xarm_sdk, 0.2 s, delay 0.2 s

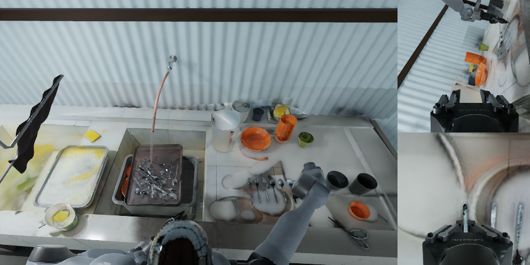R 457 -625 26, -2 1 -100, 6 100 1, 8. L 303 48 208, 71 -70 -1, -19 -18 -96, 41. Camera -76 -44 1296, 65 1 -76, -1 -100 -2
right.set_servo_cartesian([457.1, -624.6, 25.6, 179.3, -1.1, 176.5])
right.set_gripper_position(65)
left.set_servo_cartesian([303.0, 48.2, 208.1, -90.5, -15.4, -134.5])
left.set_gripper_position(343)

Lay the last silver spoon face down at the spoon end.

right.set_servo_cartesian([456.0, -625.9, 24.3, 179.3, -1.3, 176.4])
right.set_gripper_position(215)
left.set_servo_cartesian([302.8, 48.2, 208.0, -90.6, -15.3, -134.5])
left.set_gripper_position(353)
